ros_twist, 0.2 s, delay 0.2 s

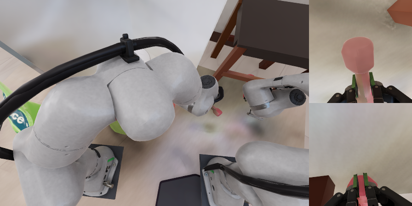R 446 -564 30, 37 -9 -93, 23 97 -1, 14. L 375 -300 56, 7 -39 -92, 67 -67 33, 27. Camera 63 7 824, 36 6 -93, 9 -100 -3

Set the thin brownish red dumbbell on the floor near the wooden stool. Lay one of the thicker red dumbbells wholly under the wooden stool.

right_twist: {linear: {x: 0.033, y: -0.007, z: -0.003}, angular: {x: -0.01, y: -0.06, z: 0.00}}
right_gripper: {position: 0.014}
left_twist: {linear: {x: 0.004, y: -0.003, z: -0.046}, angular: {x: 0.00, y: 0.00, z: 0.00}}
left_gripper: {position: 0.000}
